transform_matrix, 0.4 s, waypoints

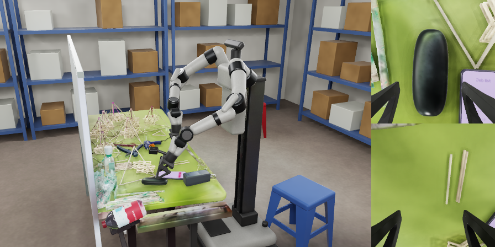R 381 85 92, -1 1 -100, 10 100 1, 72. L 547 302 61, 51 -19 -84, -36 -93 -1, 72. Camera 918 1697 849, -32 -88 -34, -94 34 0
right matrix: -0.995 0.095 -0.005 0.381 0.095 0.995 0.007 0.085 0.006 0.007 -1.000 0.092; gripper: 0.072
left matrix: 0.777 -0.364 0.514 0.547 -0.308 -0.932 -0.194 0.302 0.550 -0.008 -0.835 0.061; gripper: 0.072

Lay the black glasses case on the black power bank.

right matrix: -0.996 0.092 -0.006 0.381 0.092 0.996 0.004 0.085 0.006 0.004 -1.000 0.094; gripper: 0.073
left matrix: 0.762 -0.400 0.510 0.561 -0.333 -0.917 -0.221 0.298 0.556 -0.002 -0.831 0.031; gripper: 0.073
